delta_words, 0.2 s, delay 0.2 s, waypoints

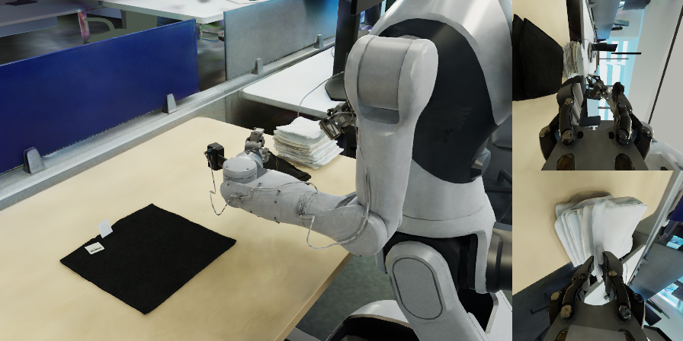R 226 619 1397, -51 75 41, -58 -66 48, 12. L 3 540 1149, 18 3 98, 1 -100 3, 51. Camera 740, 0 48 88, 100 1 0

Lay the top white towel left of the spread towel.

R left 23 up 87 away 6 tipaway 1 ccw 14 close 12 L right 0 tipaway 0 close 1
